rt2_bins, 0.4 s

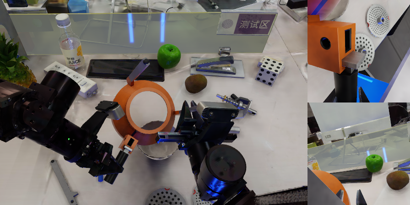R 426 -104 170, 99 16 6, 17 -94 -30, 14. L 309 49 124, -7 -64 -76, -59 -59 55, 19. Camera 71 -26 604, 65 -1 -76, -1 -100 0

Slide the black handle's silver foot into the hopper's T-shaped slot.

0 128 127 129 128 128 127 255 129 129 130 132 133 122 255
